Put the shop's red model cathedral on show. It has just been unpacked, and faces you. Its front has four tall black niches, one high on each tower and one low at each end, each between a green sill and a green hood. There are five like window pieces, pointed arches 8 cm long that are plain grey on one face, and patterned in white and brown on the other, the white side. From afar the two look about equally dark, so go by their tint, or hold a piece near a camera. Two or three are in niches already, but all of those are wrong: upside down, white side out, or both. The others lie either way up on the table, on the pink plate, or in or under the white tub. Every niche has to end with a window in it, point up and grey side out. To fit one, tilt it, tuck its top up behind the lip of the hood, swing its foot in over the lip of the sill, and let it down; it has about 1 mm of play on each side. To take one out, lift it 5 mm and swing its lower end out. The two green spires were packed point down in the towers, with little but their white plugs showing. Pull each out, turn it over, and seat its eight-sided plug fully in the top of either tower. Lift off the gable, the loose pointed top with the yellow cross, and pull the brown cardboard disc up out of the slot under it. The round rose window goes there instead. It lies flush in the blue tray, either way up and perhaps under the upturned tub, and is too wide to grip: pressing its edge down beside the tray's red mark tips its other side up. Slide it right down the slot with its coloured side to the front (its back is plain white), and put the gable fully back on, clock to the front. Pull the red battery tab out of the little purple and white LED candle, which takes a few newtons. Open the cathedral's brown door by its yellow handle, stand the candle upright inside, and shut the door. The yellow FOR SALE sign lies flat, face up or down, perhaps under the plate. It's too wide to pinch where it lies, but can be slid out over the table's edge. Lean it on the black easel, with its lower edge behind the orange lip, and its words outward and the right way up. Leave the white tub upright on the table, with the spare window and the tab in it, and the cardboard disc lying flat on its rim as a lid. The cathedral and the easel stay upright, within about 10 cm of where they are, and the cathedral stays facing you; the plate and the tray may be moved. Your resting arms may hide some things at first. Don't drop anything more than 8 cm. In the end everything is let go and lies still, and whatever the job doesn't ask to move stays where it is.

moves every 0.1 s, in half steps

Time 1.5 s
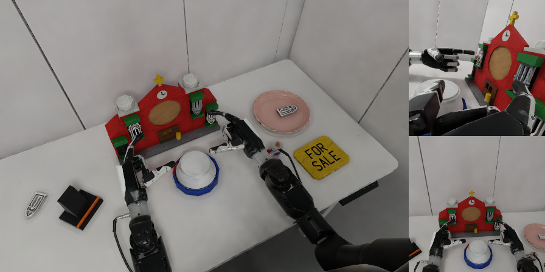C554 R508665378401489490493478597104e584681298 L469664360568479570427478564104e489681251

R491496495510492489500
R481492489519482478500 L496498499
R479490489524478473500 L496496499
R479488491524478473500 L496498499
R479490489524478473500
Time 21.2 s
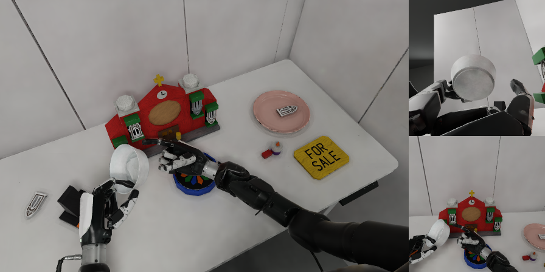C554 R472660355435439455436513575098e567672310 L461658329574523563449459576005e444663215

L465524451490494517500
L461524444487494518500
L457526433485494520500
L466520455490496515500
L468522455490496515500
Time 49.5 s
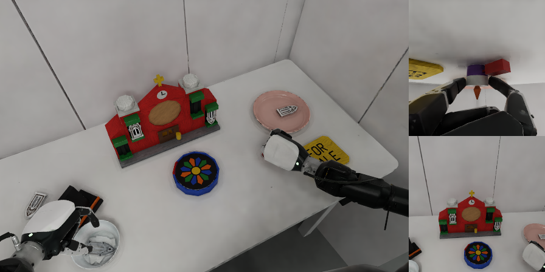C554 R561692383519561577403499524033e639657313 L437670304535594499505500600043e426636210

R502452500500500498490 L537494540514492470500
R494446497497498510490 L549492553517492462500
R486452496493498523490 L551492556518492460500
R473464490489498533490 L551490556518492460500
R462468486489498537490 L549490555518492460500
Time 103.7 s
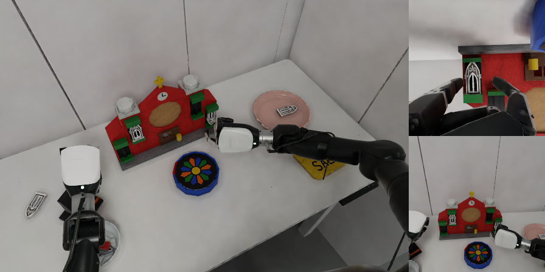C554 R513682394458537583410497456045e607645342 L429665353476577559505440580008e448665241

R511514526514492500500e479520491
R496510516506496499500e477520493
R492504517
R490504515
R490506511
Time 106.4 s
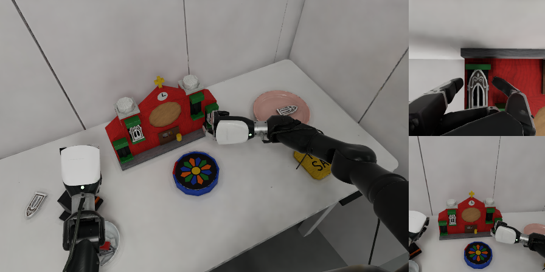C554 R510685404456536582412500452045e591647342 L429665353476577559505440580008e448665241

R492490513504502503461
R493490507504502503461
R497492504502500502483
R498492502502500502487
R497492504502500502487
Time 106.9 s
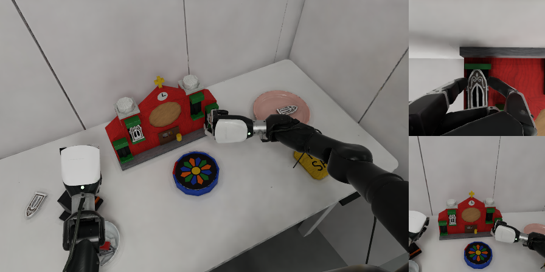C554 R509685405456535583412500453029e589647342 L429665353476577559505440580008e448665241

R497492504502502502487
R498492502
R500496502
R500496502
R500496502
R498496502
R500496502
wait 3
R500490502
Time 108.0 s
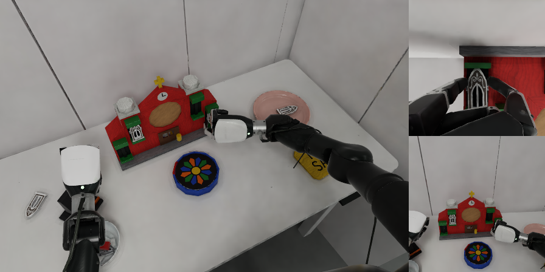C554 R509685405456534583412500453029e590647342 L429665353476577559505440580008e448665241

R502482502
R498484500
R498488500
R501494494489498494490
R504494486478498487490
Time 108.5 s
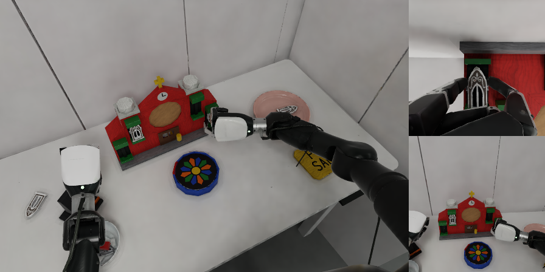C554 R509683405457537582412500453028e592646342 L429665353476577559505440580008e448665241

R506494483470498484490
R509496481468498483490
R504506484477498489490
R499514490487498492490
R501524492491498495490
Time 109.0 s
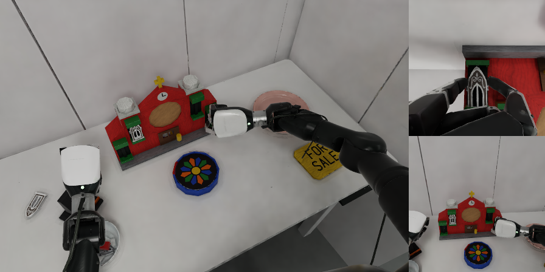C554 R511683403462556573412500453028e596641345 L429665353476577559505440580008e448665241

R503528494491498495490
R508524485493500495490
R513520478495500495490
R514516474
R514518474494498497490e526496500
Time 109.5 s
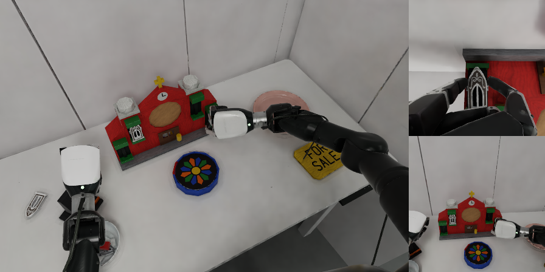C554 R511684401463558572411500454028e597641345 L429665353476577559505440580008e448665241

R514518474494498497490e526494502
R516518474
R516516476
R511514481
R508514487
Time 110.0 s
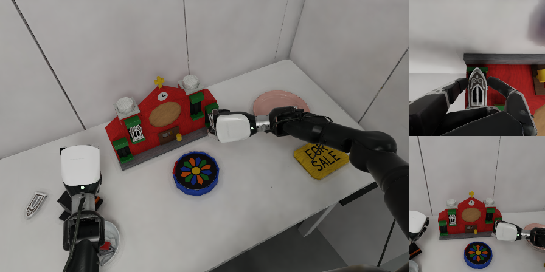C554 R513684398462559572412500453022e601640345 L429665353476577559505440580008e448665241

R505514491
R505514491
R507514493
R507516493
R500500500500500500500
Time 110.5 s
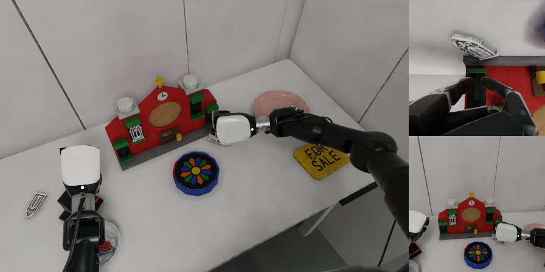C554 R513685397462559571412500453008e601640345 L429665353476577559505440580008e448665241

R500500500
hold
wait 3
R518492517502506500500 L530502504498506498500
R536486531504512503500 L559504508499510496500
R550480543505516505500 L579504511499514496500
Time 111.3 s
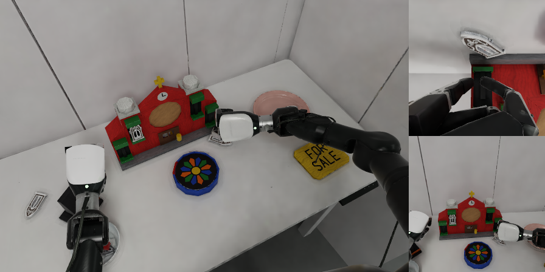C554 R517684400464558573410500456008e603640345 L435665354479577560507440580008e449665242

R538486534505512505500 L561504509499512496500
R536486531506512503500 L556508516496510497500
R542484534506512503500 L561512523494512499500
R547480539505514505500 L575512529494514499500
R556478546505518505500 L580514534493516503511
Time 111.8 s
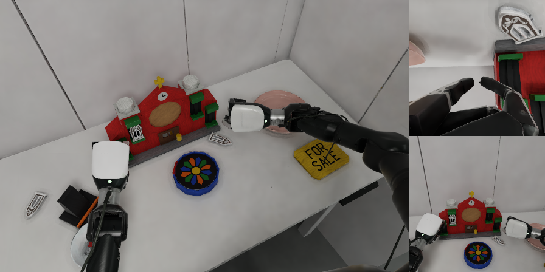C554 R526680408470553579406498465008e609639344 L449669358486580558514444582008e452667246

R556478546505518505500 L576516535493516505511
R556480544506518503500 L574518537492514503506
R556480544508518503500 L571518538491514505510
R558480545508518503500 L573516541491516509510
R557480542505518505500 L575514541491518509507
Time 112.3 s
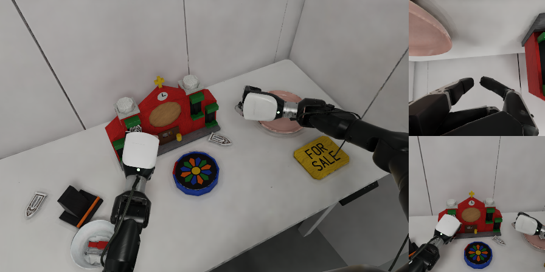C554 R536675417478547585403497476008e614638343 L464673365488583554525450583017e456667254

R559478543505520505500 L573512541490518511512
R559478543506520503500 L571512540490518513512
R557478540506518503500 L571512542490518513508
R537486525504512503500 L573510543488518512513
R518494513502506500500 L575508541488518512513
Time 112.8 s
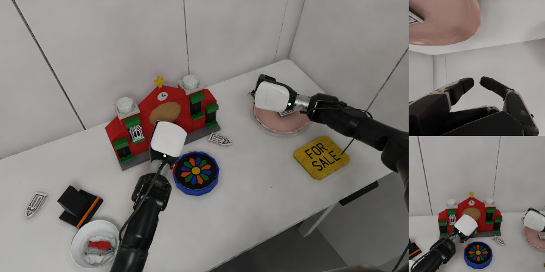C554 R548670425488543589401495489008e618637343 L480678374488587547540461583030e461663265

R505500505 L575506541488518512508
L577504539488516510514
L578502537488514510513
L580500538486514510508
L555496526493510507500
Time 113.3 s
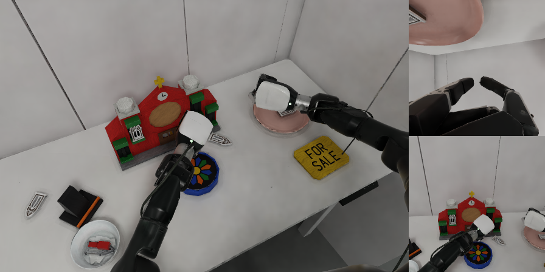C554 R549670425488543590401495489008e618637342 L496681381486591539553474581044e469656278

L555494524493506505506
L563498523489504507506
L573504526487502508500
L585500528488500510500
L581502524490496513500e570460548
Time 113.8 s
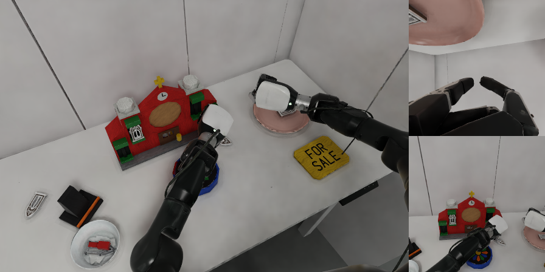C554 R549670425489543590401495490008e618637342 L512683387480594529555486582047e481650288

L570502520490494513500e565462541
L552498515494496513500
L537500513494488517500
L525508512492482525500
L519514509495488518500
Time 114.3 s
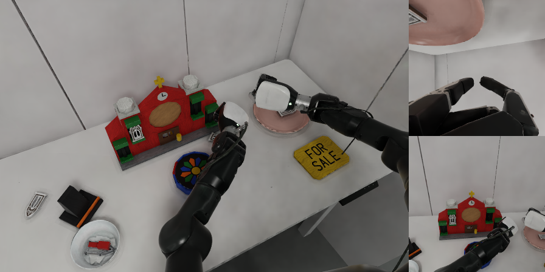C554 R549670426489543590401495490008e618637342 L520685390465591520548499588047e494644294

L515510506499498506500
L501512504
L491514505
L491514505
L491514505
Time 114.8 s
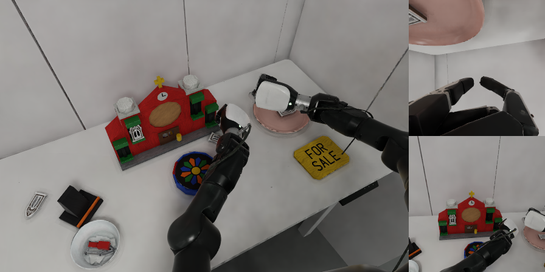C554 R549670426489543590401495490008e618637342 L519689391463591519546500589047e498643295

L497510504
L500504502
hold
L502498502
L504498503
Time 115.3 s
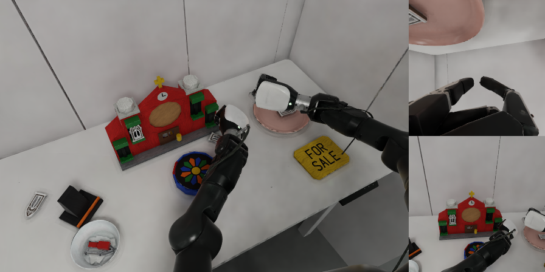C554 R549670426489543590401495490008e618637342 L519690391463591519546501589047e499643295

L502498502
hold
hold
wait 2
L495508503
L491516505500502502500
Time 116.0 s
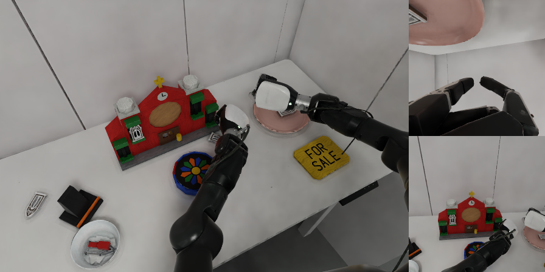C554 R549670426489543590401495490008e618637342 L519690392463591520547500588047e500642295

L489520505
L492518503
L493514503
L498510502
L500510500500500500484
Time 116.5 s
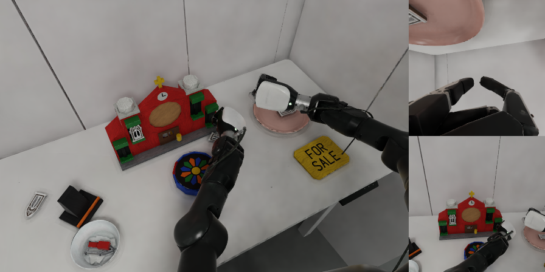C554 R549670426489543590401495490008e618637342 L517694393462590520548501588047e502641296

L502510500500500498484
L502510500500500498492
L500510498
L500508498498500500484
L500506498498500500484
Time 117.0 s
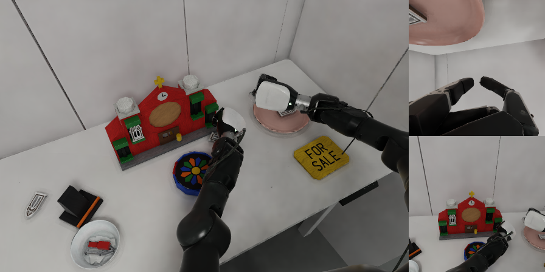C554 R549670426489543590401495490008e618637342 L517694393462590521548500588030e503641296

L500504498498500500493
L500504498498500500493
L501504496498500498493
L501504496
L498506498
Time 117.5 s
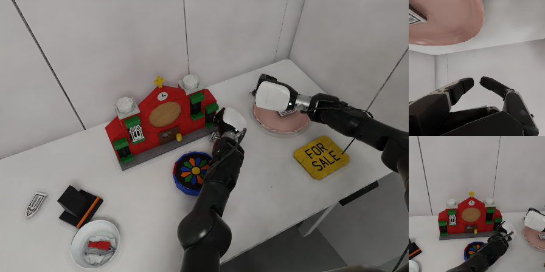C554 R549670426489543590401495490008e618637342 L518694393463590521549500587030e503641296

L498506498
L498504498
hold
hold
L496502497500498500518
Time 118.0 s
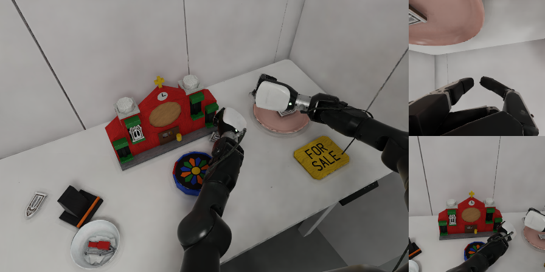C554 R549670426489543590401495490008e618637342 L518694393463590521549500587030e503641296

L496502499500498500518
L496506497500502502500
L494510499499506504496
L494510499498504502479
L490510497498502502482
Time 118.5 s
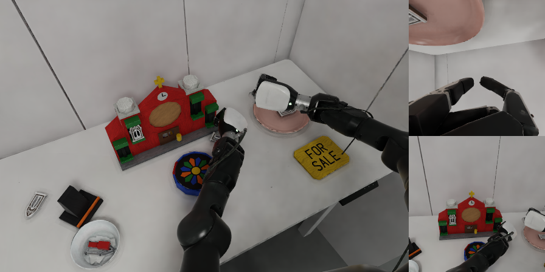C554 R549670426489543590401495490008e618637342 L519694393463590521550500587031e503641296

L500500500500500500492
L500500500500500500493
L500500500500500500493
hold
hold
L500492500
